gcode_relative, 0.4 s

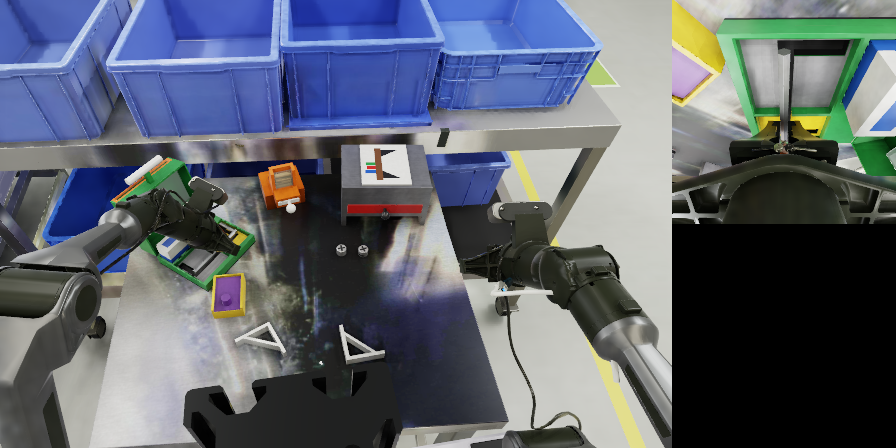R 267 -323 163, 64 -6 -76, 9 100 0, 20. L 476 142 38, 39 -32 -86, 64 77 1, 8. Camera -116 -6 739, 65 -9 -76, -14 -99 0

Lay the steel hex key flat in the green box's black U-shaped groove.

T1 G91 G1 X0.0 Y0.0 Z0.0 A0.0 B0.0 C0.0 S20.2
T2 G91 G1 X-0.4 Y0.0 Z-1.0 A0.0 B0.0 C0.0 S0.0
